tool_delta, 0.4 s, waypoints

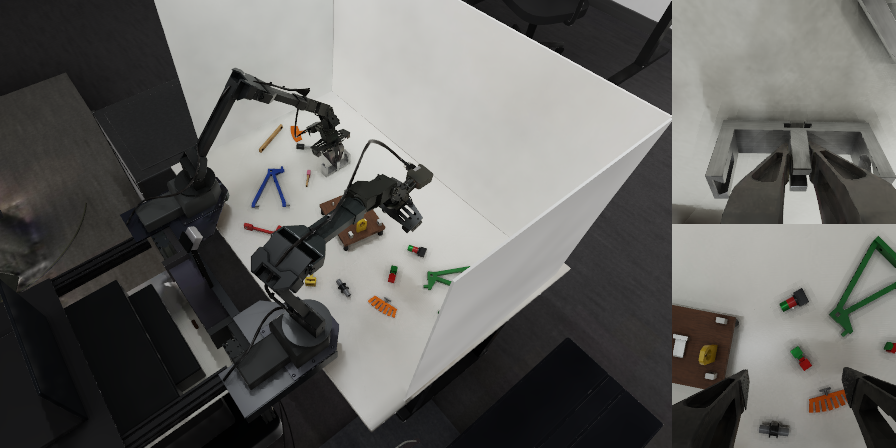R 170 960 711, 30 91 28, 63 3 -78, 67. L -2 1202 1136, 17 96 -21, 79 0 62, 12. Camera 1231, 0 81 58, 100 0 0

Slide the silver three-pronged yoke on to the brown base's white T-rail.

R500500499500499499500 L495500477500500499488
